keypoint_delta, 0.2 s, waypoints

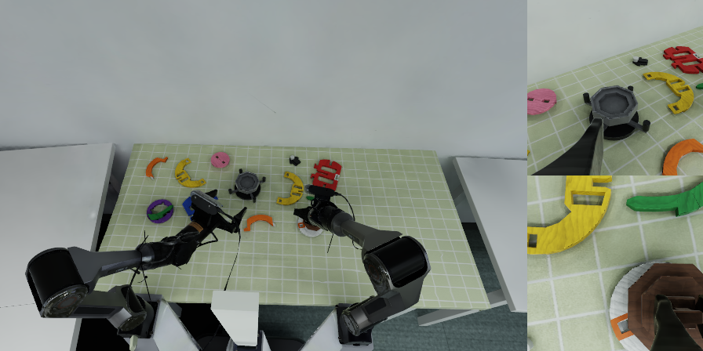R 190 893 431, 9 91 40, 97 0 -22, 21. L -87 774 418, 51 33 79, 84 1 -54, 100. Camera 944, 2 83 55, 100 -2 0

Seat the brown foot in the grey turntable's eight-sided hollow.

R475461519509502492469501509 L500500500500500500500500500
